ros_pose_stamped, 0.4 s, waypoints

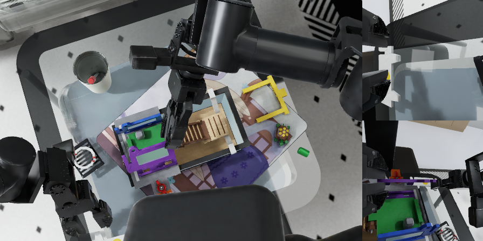R 294 -13 219, -57 49 -66, 75 0 -66, 6. L 179 227 49, -50 1 -87, -3 -100 0, 38. Camera 130 16 1174, 20 -7 -98, -33 -94 0
right_pose: {position: {x: 0.2938, y: -0.0135, z: 0.2186}, orientation: {x: -0.705, y: -0.576, z: 0.072, w: 0.408}}
right_gripper: {position: 0.0061}
left_pose: {position: {x: 0.1793, y: 0.2266, z: 0.0486}, orientation: {x: -0.966, y: 0.014, z: 0.258, w: 0.003}}
left_gripper: {position: 0.0380}

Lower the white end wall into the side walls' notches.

right_pose: {position: {x: 0.2937, y: -0.0132, z: 0.2187}, orientation: {x: -0.705, y: -0.575, z: 0.072, w: 0.408}}
right_gripper: {position: 0.0000}
left_pose: {position: {x: 0.1583, y: 0.2284, z: 0.0142}, orientation: {x: -0.966, y: 0.014, z: 0.258, w: 0.004}}
left_gripper: {position: 0.0388}
